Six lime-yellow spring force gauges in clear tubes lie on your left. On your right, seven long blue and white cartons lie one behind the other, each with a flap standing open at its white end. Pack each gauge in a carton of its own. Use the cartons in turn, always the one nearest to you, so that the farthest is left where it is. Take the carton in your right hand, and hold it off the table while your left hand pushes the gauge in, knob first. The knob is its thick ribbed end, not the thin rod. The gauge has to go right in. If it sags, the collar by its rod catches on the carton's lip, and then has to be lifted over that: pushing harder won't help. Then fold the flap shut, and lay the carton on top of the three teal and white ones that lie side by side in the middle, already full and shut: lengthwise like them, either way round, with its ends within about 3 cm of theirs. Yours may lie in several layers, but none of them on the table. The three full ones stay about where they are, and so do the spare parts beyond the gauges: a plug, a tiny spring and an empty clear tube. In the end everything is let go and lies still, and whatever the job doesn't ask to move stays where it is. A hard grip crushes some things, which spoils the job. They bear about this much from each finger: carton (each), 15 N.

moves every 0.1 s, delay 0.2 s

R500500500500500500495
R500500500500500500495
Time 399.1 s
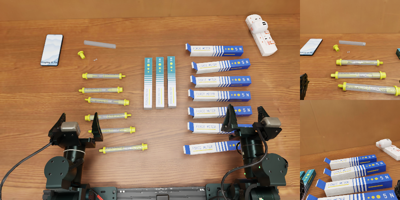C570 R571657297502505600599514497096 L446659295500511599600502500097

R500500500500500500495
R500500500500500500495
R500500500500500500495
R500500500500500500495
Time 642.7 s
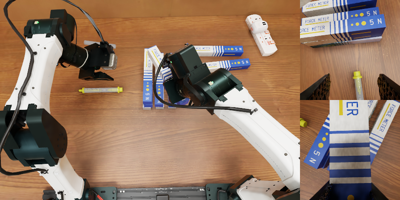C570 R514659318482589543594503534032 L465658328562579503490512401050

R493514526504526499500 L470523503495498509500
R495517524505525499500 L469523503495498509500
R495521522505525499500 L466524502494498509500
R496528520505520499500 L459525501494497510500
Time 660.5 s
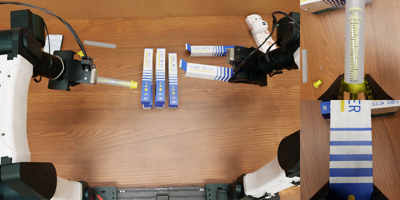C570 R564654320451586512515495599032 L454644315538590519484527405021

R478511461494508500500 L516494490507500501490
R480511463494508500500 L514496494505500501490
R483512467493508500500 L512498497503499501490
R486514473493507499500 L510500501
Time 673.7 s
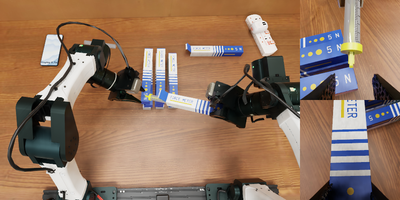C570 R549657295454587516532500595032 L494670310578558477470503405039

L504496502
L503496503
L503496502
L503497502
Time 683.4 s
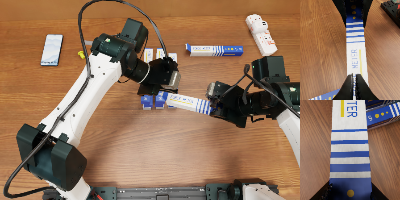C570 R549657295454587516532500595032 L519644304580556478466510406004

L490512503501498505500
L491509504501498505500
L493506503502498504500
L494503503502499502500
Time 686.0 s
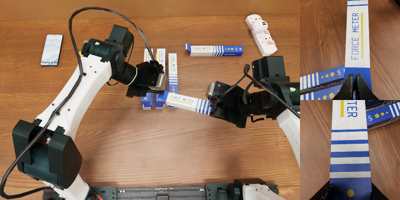C570 R549657295454587516532500595032 L509654308577561482471509405004

L502517499
L507517496499500500500
L509516494
L510514492496500500500
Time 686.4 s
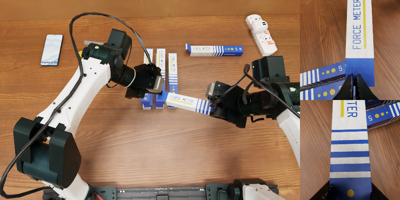C570 R549657295454587516532500595032 L508660309578561484472512405004

L513509491495500501500
L514506490495500501500
L516504490495500500500
L515503490495501501500
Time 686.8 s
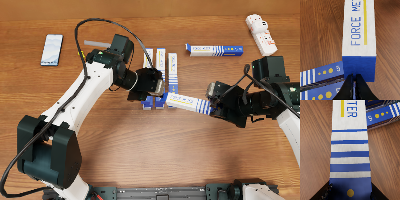C570 R549657295454587516532500595032 L511662308578560483472510405004

L512501491497501500500
L509501494
L499502499501501500500
L493502502502502500500
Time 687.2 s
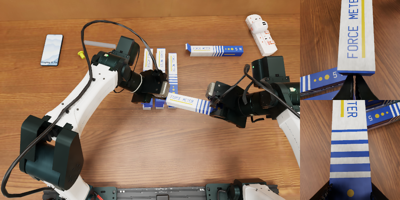C570 R549657295454587516532500595032 L513663306578560482471509405004

L490502504504502500500
L491501505504501499500
L487495503501500500500
L482489500497500502500
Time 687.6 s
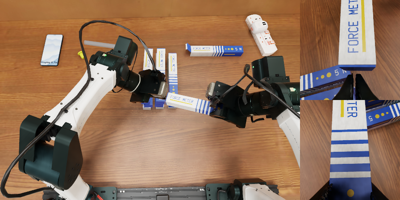C570 R549657295454587516532500595032 L510663308578560484471513405004

L487489502
L496489508504500499500
L501494506503501499500
L502495504
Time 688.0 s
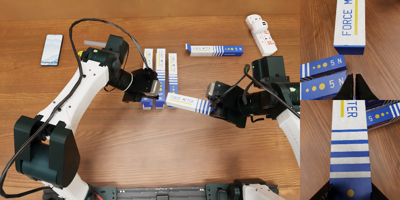C570 R549657295454587516532500595032 L506661307577561482471508405004

L502495504
L502495504
L501497503
L501499502
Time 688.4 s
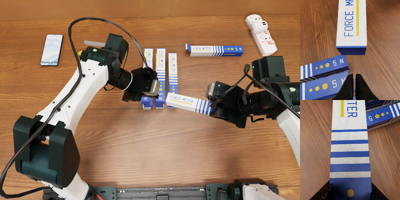C570 R549657295454587516532500595032 L506660307577561483471510405004

hold
hold
L500502500
L500502500
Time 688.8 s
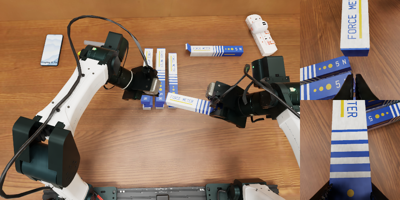C570 R549657295454587516532500595032 L506659308577561483471511405004

L501502500
L501502500
L500502500
L500502500
L500502500
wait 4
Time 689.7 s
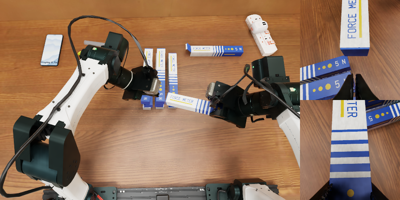C570 R549657295454587516532500595032 L506660308577561483471510405004

R499500502500504501500 L496501501500498502511
R497500504500508501500 L491501501500497503511
R492500510501515502500 L480503503500494508522
R489500514500521503500 L470504503499491512517
R487501518498526504500 L463505502499488515520
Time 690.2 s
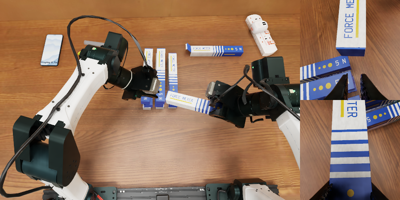C570 R548656297453586520537498593032 L504660308577562483472509404022

R486502520497529504500 L460503501500487516512
R486502522497531504500 L458503498500487517506
R487502522497532503500 L457505495499487518500
R488502523497532503500 L456508493498487518500
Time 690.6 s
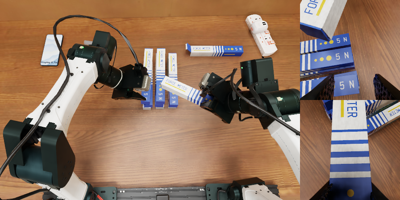C570 R541656303455583533556497583032 L494661311570571491482505402042

R489503524498533503500 L456509491498487519500
R490506526498533502500 L455508490497486519500
R491509527497534501500 L455508489497486519500
R492509528498534501500 L454508488497486518500
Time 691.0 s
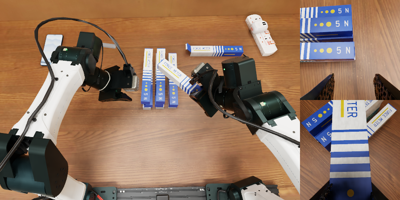C570 R533655310463581546578500563032 L480663310557582498496500400042

R492503532501534501500 L454508486497486518500
R491501535504534501500 L454508484497486518500
R489501537506534501500 L455507483497486518500
R490510536506534501500 L455507482496486519500
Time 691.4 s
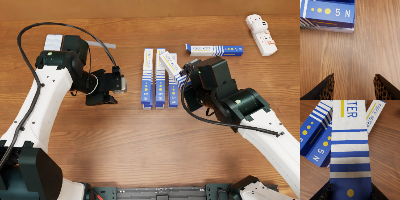C570 R528659314474582551590502543032 L469665308546589502507498400042

R491517535506534501500 L455507481496486519500
R494525531507532501500 L455508479496486519500
R496528527507531501500 L455507477496486519500
R501530520506523500500 L457506476496486518500
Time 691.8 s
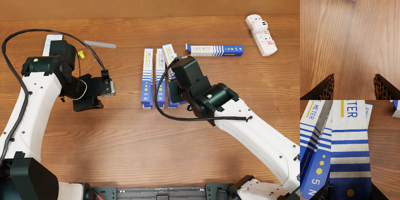C570 R522667322489581558599502516032 L457667305532595504521497402042

R505531514504517499500 L461506477496487517500
R508527508503511498500 L468505480496490514500
R508526504501507496500 L473504481496491513500
R506523503501505496500 L476504482497492512500
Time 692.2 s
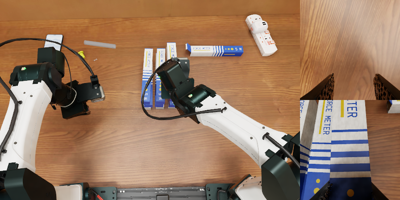C570 R520676326497578563600504500032 L446669300519598503532497405042

R505520503501504496500 L478503482497492511500
R505518502501503496500 L480502483498493510500
R505516503501503496500 L482502485498494509500
R505514503501503497500 L486502486498495507500
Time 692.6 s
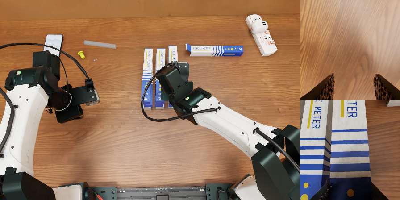C570 R520680326498578563600504498032 L441669297512599502538497407042

R505514503501503496500 L487502487498495507500
R505514502500503496500 L487502486498495507500
R505514502500503496500 L486502485498495507500
R505513502501503497500 L488501486498496507500
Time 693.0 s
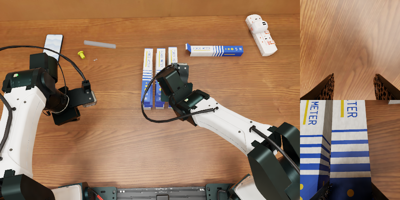C570 R520683326498578563600504498032 L438670296508600501541498409042

R505510503501503497500 L490501488499497506500
R505509502500503496500 L492501490499497505500
R505508503500503496500 L493501491499497504500
R505507503501503497500 L494501491499498504500
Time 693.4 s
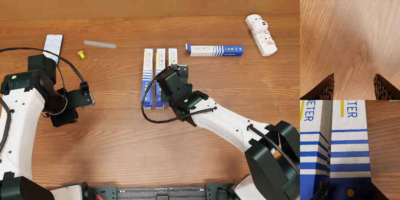C570 R520684326498577563600504498032 L437670294506600501542498409042

R505507503501503497500 L494501491499498504500
R504505503501502497500 L495500493499498503500
R503503502 L497500496
R501502501 L498501498
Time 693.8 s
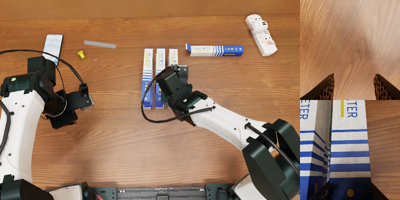C570 R521685327501577563600502496032 L436670293504600500543499410042

hold
hold
hold
hold
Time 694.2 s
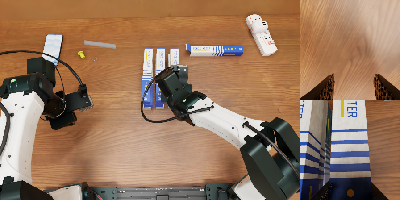C570 R521686327503577564600501495032 L435670292502600500544499410042

R500500500500500500514
hold
R499500500500500500496
R499499500500500501495
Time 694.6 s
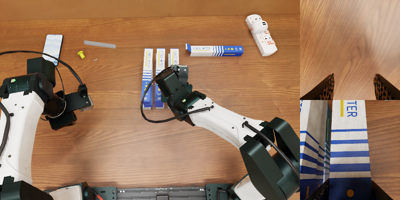C570 R521686327503577564600500495044 L435670292502600500544499410042

hold
hold
hold
hold
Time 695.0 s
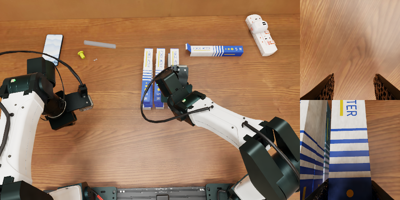C570 R521686327503577564600500495038 L435670292502600500544499410042

hold
R499490501502500502500
R498482502504500503500
R497471503506500505500
R497459504509500507500
R497453504510500508500
R497455503510499508500
R502464498503499505500
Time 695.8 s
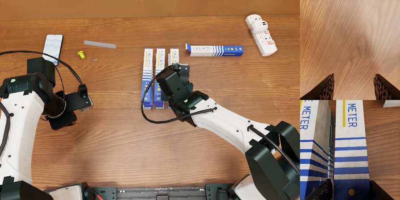C570 R521679328500573568600505495038 L435670292502600500544499410042

R507470493498499502500
R515469487493498502500
R519460486493498503500
R519459489494498505500
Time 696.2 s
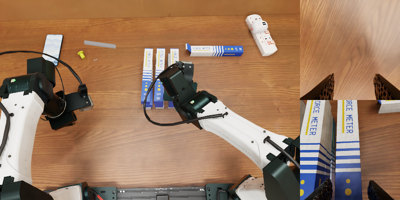C570 R523674323500577563600503496038 L435670292502600500544499410042

R521466488495498505500
R525477483493497503500
R528483478491497502500
R529485477491497502500
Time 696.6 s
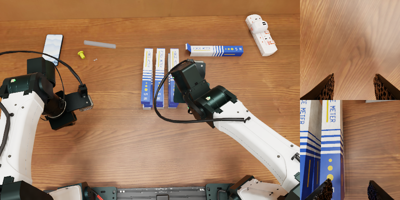C570 R532667316501584554600503495038 L435670292502600500544499410042

R529487476491496502500
R528489477492496502500
R519491483495496502500
R516494484494496502513
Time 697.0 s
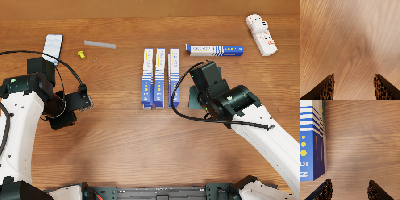C570 R543665308501591542600501494038 L435670292502600500544499410042

R516497483493496501513
R516497485493497501507
R513494488495497501500
R510494490496497501500
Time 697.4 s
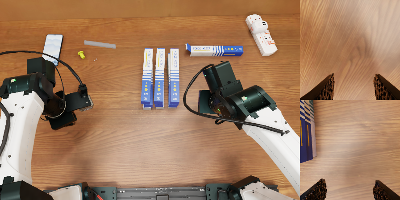C570 R549665302502594533600500495051 L435670292503600500544499410042

R508492493498497502500
R505490496500497502500
R505490497500498502500
R506490496499498502500
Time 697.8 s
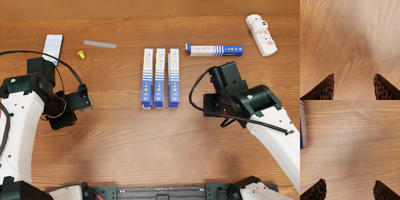C570 R551666300502596528600499496051 L435670292503600500544499410042

R508490496498498502500
R507489497499498502500
R503488501501498502500
R501488502502498502500
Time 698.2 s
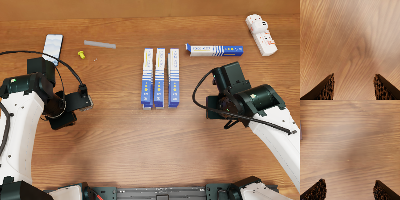C570 R553666298503597523600498496051 L435670292503600500544499410042

R500488503502499503500
R500489503502499503500
R500489503502499502500
R501490503502499502500
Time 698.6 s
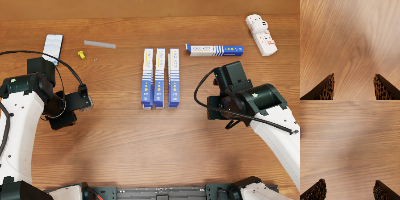C570 R553665297502597523600498497051 L435670292503600500544499410042

R500492503502499502500
R500495501
R500496500
R500497500
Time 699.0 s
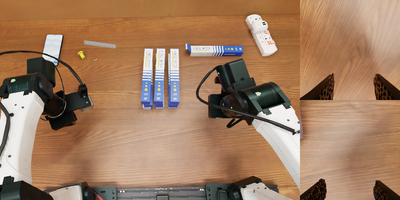C570 R554664298501597524600500498051 L435670292503600500544499410042

hold
hold
hold
hold
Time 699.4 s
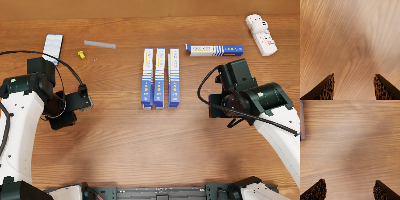C570 R554663298500597525600501498051 L435670292503600500544499410042

hold
hold
hold
hold
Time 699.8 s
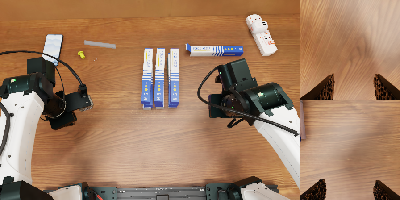C570 R554663298500597525600501498051 L435670292503600500544499410042

hold
hold
hold
hold
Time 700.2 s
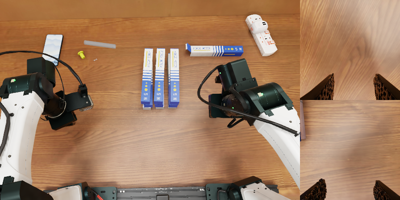C570 R554663298500597525600501498051 L435670292503600500544499410042

hold
hold
hold
hold
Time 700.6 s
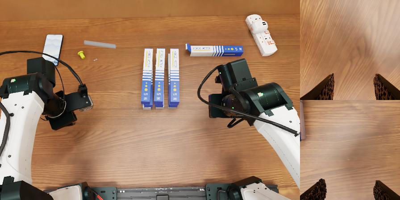C570 R554663298500597525600501498051 L435670292503600500544499410042

done
